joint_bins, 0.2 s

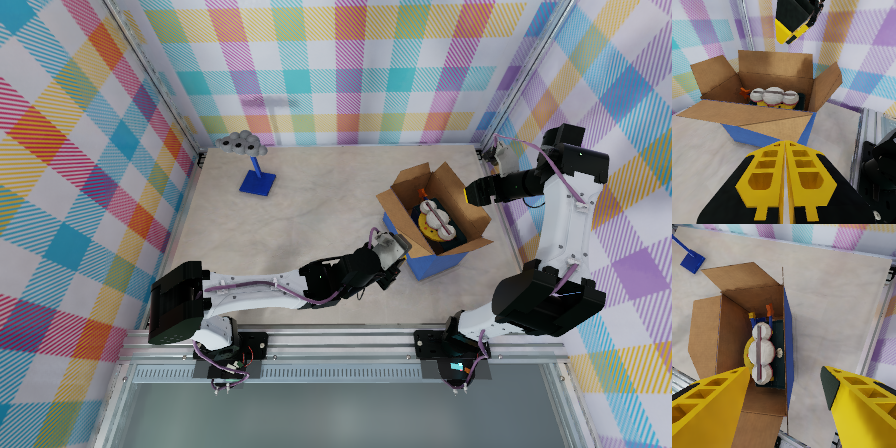R joints -22 87 98 -80 -29 -37, 319 -355 276, 47 32 -82, 36 -92 -15, 72. L joints -74 91 59 13 -19 -6, 180 -146 219, 55 -77 -32, -82 -58 -1, 0. Camera -109 0 850, 51 1 -86, 0 -100 -2

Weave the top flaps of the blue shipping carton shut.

125 129 128 127 127 127 196 128 128 128 128 128 128 0
